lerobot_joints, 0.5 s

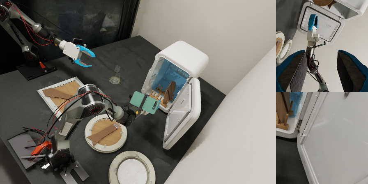R joints -21 107 -48 -33 -47 136, 560 -299 147, 92 24 -30, 34 -87 36, 26. L joints 52 65 -20 51 -54 -15, 277 60 228, 54 -84 -1, 36 22 91, 49. Camera -44 -707 863, 52 50 -69, 83 -50 27
{"right_j1.pos": -20.9, "right_j2.pos": 106.7, "right_j3.pos": -47.7, "right_j4.pos": -32.6, "right_j5.pos": -46.9, "right_j6.pos": 135.6, "right_grip.pos": 16, "left_j1.pos": 52.5, "left_j2.pos": 64.8, "left_j3.pos": -19.9, "left_j4.pos": 50.9, "left_j5.pos": -53.6, "left_j6.pos": -15.0, "left_grip.pos": 31}

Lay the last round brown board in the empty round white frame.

{"right_j1.pos": -25.0, "right_j2.pos": 115.0, "right_j3.pos": -52.6, "right_j4.pos": -36.9, "right_j5.pos": -58.8, "right_j6.pos": 141.4, "right_grip.pos": 19, "left_j1.pos": 52.5, "left_j2.pos": 64.8, "left_j3.pos": -19.9, "left_j4.pos": 50.9, "left_j5.pos": -53.6, "left_j6.pos": -15.0, "left_grip.pos": 32}
